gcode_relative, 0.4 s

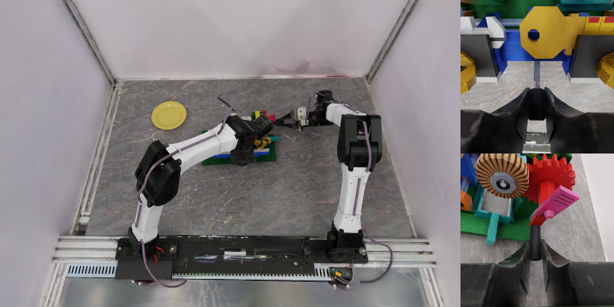R 471 -153 61, 7 97 -23, 86 6 50, 16. L 284 -6 91, 33 3 -94, 7 -100 -1, 20. Camera -160 0 962, 48 4 -88, 2 -100 -3

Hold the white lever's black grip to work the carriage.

T1 G91 G1 X-20.0 Y-0.5 Z-0.9 A0.2 B0.8 C0.0 S0.0
T2 G91 G1 X-1.3 Y-1.6 Z-0.2 A0.0 B0.0 C0.0 S0.0
